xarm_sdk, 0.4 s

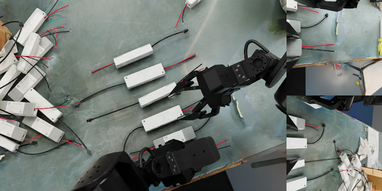R 334 -95 106, -2 81 -58, 100 2 0, 47. L 217 -85 102, -1 -61 -79, -100 1 1, 31. Camera 221 35 975, 19 -7 -98, -35 -94 0
right.set_servo_cartesian([334.5, -95.5, 106.2, 179.7, -54.3, 91.6])
right.set_gripper_position(373)
left.set_servo_cartesian([216.9, -85.3, 102.1, 179.5, -37.6, -90.2])
left.set_gripper_position(242)

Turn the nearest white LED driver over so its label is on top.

right.set_servo_cartesian([333.1, -86.3, 83.2, 179.3, -49.1, 92.7])
right.set_gripper_position(376)
left.set_servo_cartesian([216.5, -87.6, 70.5, 180.1, -30.2, -90.3])
left.set_gripper_position(0)
